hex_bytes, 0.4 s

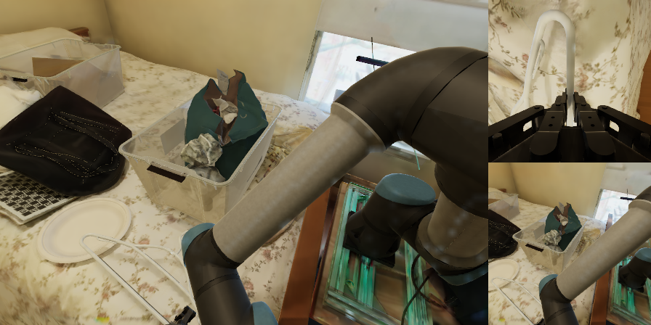R -109 611 149, -16 88 45, -55 30 -78, 7. Camera 715, 5 65 76, 100 -8 0

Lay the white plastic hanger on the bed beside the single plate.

8D880887981181A70EFFF
